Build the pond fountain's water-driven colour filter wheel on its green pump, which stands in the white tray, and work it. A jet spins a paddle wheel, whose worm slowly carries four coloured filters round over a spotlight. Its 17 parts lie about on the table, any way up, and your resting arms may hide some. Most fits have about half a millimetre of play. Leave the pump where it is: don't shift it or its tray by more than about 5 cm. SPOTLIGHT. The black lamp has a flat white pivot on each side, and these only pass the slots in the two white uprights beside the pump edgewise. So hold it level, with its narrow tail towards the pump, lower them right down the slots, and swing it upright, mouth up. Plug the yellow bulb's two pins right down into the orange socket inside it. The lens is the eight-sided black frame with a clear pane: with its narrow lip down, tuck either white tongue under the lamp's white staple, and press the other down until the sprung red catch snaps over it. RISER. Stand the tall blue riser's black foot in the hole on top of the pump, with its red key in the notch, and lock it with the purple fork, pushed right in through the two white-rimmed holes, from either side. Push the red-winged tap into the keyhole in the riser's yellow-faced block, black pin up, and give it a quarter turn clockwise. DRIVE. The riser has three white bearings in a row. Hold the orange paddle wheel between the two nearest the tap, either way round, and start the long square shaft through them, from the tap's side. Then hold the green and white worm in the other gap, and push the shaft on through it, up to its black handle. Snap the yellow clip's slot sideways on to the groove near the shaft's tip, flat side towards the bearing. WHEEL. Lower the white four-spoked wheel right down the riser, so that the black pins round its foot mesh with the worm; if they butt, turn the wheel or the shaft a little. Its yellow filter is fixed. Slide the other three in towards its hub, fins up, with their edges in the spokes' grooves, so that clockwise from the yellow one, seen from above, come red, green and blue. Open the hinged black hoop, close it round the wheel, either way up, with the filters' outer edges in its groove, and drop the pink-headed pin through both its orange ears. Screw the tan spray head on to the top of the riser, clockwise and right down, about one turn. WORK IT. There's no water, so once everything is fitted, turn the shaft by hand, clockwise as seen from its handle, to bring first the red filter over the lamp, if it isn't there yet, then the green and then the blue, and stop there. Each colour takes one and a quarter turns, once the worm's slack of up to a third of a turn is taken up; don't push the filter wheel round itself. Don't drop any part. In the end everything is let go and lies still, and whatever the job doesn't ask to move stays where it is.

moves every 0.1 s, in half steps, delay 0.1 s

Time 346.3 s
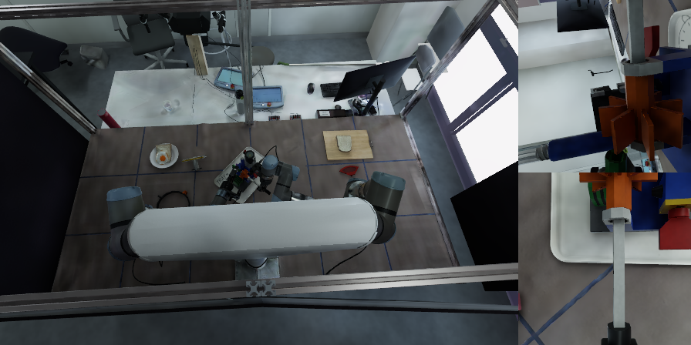C564 R511873400490599491561513578019 L471864433537509592483599497032

L502506500
L502506500
L502506502
L502508502
L502508500
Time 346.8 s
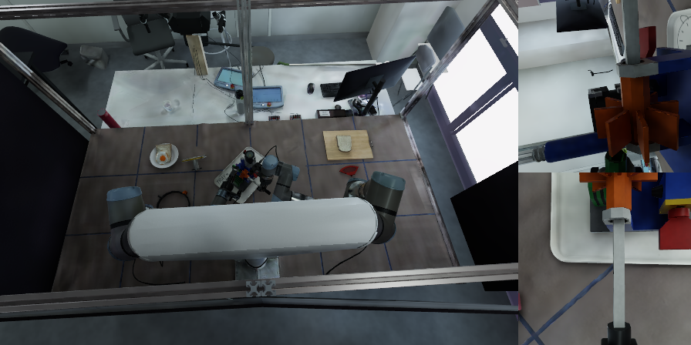C564 R511873400490599491561513578019 L471865433537509592483599497032

L502506500
L502504498
L504502498
L504502498498500498490
L504502498
